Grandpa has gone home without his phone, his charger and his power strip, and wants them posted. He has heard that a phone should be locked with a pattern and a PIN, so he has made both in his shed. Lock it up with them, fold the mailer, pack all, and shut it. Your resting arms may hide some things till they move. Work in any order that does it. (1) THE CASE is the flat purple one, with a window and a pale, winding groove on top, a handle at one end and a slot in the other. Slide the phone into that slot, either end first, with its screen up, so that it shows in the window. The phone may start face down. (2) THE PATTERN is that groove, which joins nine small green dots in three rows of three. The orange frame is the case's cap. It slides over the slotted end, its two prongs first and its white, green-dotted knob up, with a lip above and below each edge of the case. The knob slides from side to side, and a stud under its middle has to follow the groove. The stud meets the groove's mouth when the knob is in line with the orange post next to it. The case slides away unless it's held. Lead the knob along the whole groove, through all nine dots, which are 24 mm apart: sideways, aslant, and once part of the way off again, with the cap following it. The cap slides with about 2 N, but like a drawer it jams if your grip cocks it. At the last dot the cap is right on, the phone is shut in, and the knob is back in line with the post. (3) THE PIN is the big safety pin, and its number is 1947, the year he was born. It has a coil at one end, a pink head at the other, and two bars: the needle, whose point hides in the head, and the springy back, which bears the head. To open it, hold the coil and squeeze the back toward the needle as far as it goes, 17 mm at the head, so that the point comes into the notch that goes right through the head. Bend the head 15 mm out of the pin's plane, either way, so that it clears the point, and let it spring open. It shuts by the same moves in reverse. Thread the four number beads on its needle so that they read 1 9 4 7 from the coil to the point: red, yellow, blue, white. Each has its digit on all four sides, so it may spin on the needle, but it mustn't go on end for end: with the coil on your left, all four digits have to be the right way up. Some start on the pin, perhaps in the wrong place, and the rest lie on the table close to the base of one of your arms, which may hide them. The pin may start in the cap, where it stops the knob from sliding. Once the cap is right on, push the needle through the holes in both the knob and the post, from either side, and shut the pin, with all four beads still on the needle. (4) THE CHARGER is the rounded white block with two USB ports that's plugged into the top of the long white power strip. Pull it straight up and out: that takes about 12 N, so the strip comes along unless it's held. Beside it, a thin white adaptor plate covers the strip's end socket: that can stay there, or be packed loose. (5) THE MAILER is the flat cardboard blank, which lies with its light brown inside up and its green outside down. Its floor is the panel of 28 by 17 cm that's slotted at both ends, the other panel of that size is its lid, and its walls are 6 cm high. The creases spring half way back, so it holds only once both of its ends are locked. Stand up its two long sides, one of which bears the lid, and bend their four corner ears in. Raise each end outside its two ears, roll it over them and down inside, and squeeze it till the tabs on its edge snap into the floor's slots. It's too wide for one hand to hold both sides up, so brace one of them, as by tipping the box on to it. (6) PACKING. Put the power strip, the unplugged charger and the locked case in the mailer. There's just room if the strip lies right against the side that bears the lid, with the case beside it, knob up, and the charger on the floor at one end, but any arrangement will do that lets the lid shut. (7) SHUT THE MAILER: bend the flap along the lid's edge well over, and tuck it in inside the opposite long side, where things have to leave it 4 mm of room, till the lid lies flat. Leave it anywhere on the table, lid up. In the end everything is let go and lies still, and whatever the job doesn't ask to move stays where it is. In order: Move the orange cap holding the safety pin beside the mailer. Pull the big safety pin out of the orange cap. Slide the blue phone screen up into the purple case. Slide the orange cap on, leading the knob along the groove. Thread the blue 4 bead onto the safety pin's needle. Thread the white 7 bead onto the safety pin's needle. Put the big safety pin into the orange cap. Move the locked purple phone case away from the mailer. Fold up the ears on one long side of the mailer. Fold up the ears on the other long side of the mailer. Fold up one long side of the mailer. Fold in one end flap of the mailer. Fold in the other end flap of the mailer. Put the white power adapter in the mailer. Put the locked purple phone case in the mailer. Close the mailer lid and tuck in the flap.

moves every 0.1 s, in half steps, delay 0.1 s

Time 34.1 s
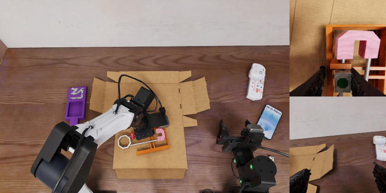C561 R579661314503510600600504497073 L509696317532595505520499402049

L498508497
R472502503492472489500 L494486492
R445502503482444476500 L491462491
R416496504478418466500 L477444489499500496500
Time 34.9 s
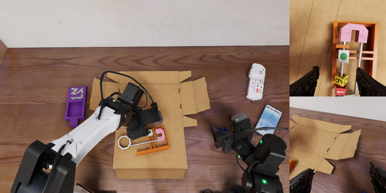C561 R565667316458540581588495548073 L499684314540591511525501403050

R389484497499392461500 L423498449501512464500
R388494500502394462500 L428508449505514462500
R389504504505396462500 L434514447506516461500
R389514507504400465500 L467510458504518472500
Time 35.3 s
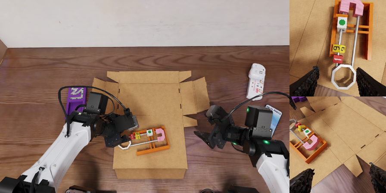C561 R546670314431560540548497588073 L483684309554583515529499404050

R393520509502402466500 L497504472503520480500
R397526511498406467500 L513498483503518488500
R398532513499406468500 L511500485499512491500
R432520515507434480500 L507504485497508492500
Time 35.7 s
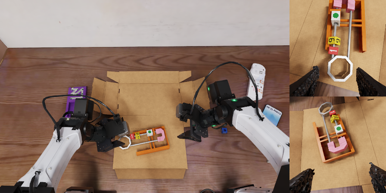C561 R528676313433574494497506600073 L482684307560579515523501403050

R469508515514464492500 L505506486495504494500
R494496509513484498500 L505506486494504495500
R495492506508490501500 L505506486495504496500
R495494506506494501500 L503506488495504496500
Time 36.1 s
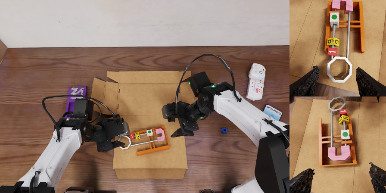C561 R524678315437577488483502599073 L482684307561578515522501403050

R494492505504494502500 L503506488495504496500
R494492505 L503506488495504496500
R494492505 L503506488495504496500
R494494505 L503506488495504496500
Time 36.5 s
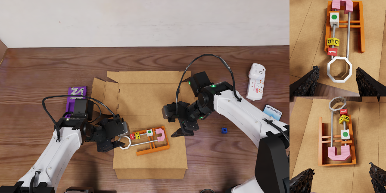C561 R524677315437577488482501598073 L482684306561578514522501402050

R494494505 L503506488495502496500
R494494505 L501506492
R494494505 L501504494
R494494505 L500504497
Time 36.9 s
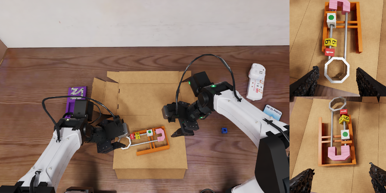C561 R524677315437577488482501598073 L483684305562577513521500402050

R494494505 L500504497
R494496502 L500504497
R496498501 L500504497
L500504497
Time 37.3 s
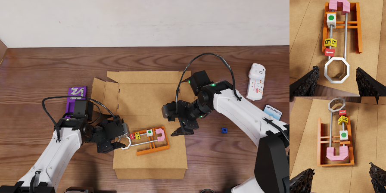C561 R524677316437577488481500598073 L483684305562577513521500402050

R496498498 L500504497
R496498498 L500504497
R496498498
R496498498
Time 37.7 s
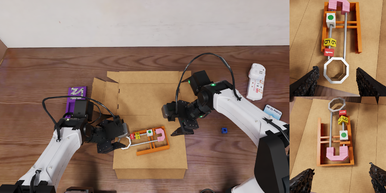C561 R524677316437577488481500598073 L483684305562577512521499402050

R496498498
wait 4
L502522503515502497524
L504542505527506493524
L501534502522504494511
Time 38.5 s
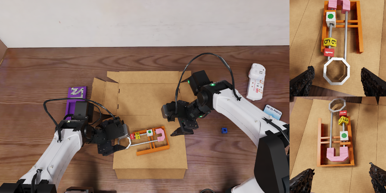C561 R524677316437577488481500598073 L483689305563576516521504402073

L504524502521506495500
L505518511525506494500
L504520509524504495500
L505520506515504497500
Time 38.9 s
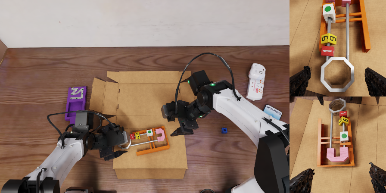C561 R524677316437577488481500598073 L483694306566571523519514403074

L505516506509502499500
L505514506
L504508505
L505508506
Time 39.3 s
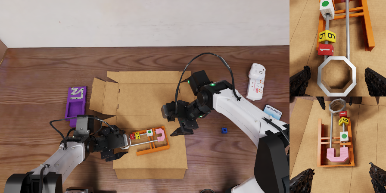C561 R524677316437577488481500598073 L484697306567570525519516403074

L506510508
L505514506
L505512504
L505506504
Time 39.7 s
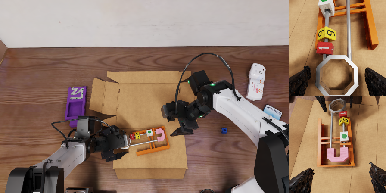C561 R524677315437577488481500598073 L484700306567570525519517403074

L506500505
L505498506
L504498505
L504498505
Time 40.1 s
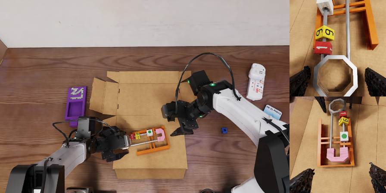C561 R524677315437577488481500598073 L484700306567570525519517403074

L504498505
L505498506
L505498506
L501498504
L501498504
L501498504
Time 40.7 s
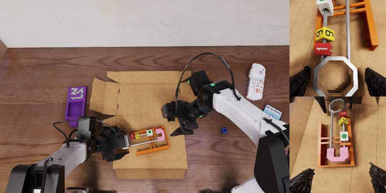C561 R524677315437577488481500598073 L484700306567570525519517403074

L501498504
L501498504
L501498504
L501498504
L501498504
L499498506
L498500504
L498500504
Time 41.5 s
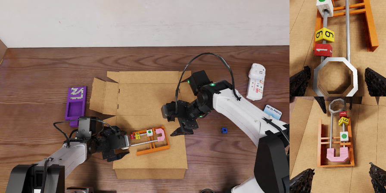C561 R524677315437577488481500598073 L485700306567570525519517403074

L498500504
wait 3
L500500503503500500460
L500498503504500499460
L500500500502500499460
L502500499499502498460
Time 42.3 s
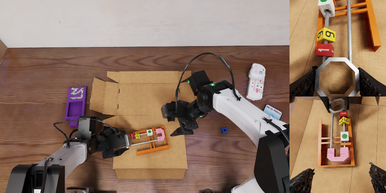C561 R524677315437577488481500598073 L484700307567569527519519404052

L502500499499502498460
L502500499499502498460
L503494498491500501490
L505490496481498504490
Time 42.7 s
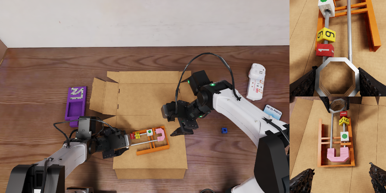C561 R524677315437577488481500598073 L484700307567570526519518404052

L507484500476498505490
L506482505476496508490
L504482509476496508490
L505482511476496508490
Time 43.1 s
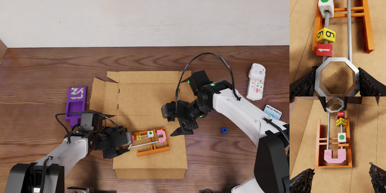C561 R524677315437577488481500598073 L486698305565575514519502402052

L502486513485496506490
L501490514494498505490
L499492513
L499494513
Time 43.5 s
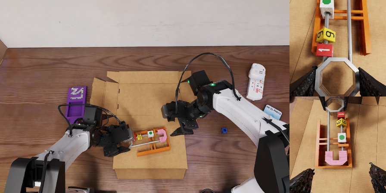C561 R524677315437577488481500598073 L486697305563577510520496402052

L499494513
L498494511
L498494511
L498494511
L498494511
L498494511
L500494510
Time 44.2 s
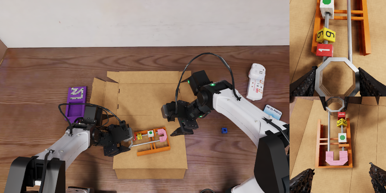C561 R524677315437577488481500598073 L486697305563577510520496402052

L500496507
L500498503
hold
hold
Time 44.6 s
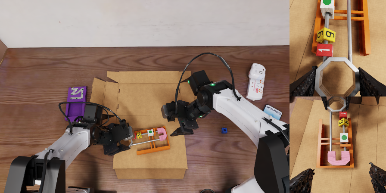C561 R524677315437577488481500598073 L486696306562578510520496402052

R489526495
R481548491
R485552483
R491558474488506494500
R493554480489508495500
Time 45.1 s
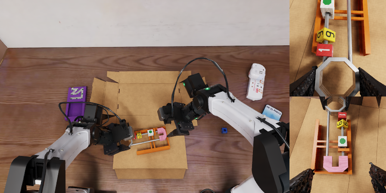C561 R520682316436576489478496598073 L486696306562578510520496402052

R493554480489508495500
R502544479488508494500
R501540482491506494500
R502536486492506496500
